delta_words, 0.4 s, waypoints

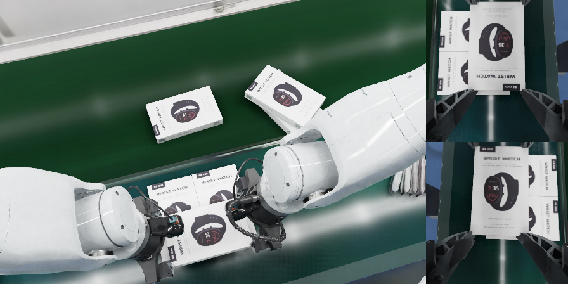R 72 732 163, -25 96 -8, -25 1 97, 79. L -94 735 120, 25 97 6, 25 -1 -97, 78. Camera 787, 0 91 42, 100 0 0

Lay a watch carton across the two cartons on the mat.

R left 9 down 7 tipleft 2 L right 8 down 6 away 3 tipaway 1 tipright 2 open 1
